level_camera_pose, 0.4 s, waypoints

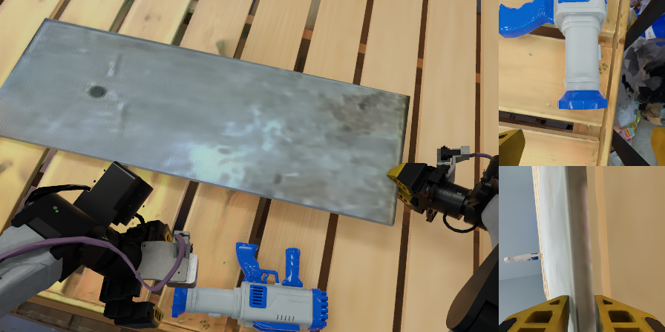R 356 789 425, -73 39 56, 37 92 -15, 17. L -55 741 202, 51 86 -7, -6 -4 -100, 88. Camera 858, 9 87 48, 99 -10 0
R589697356427539556537592485017 L486685300551586493494496400088

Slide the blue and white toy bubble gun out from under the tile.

R590707357431547555546587483012 L487683302552585495493498400088
